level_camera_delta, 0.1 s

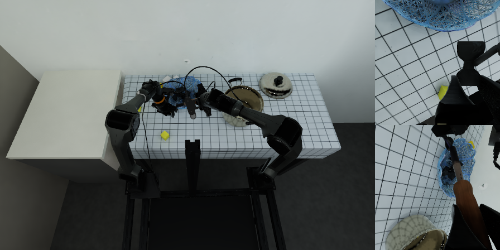R 39 761 518, -24 81 54, -30 -59 75, 30. L -114 896 525, 27 96 -1, 89 -25 -38, 33. Camera 1008, -2 89 46, 100 2 0

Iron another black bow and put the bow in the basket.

R536474481501503500470 L499499503501500500467
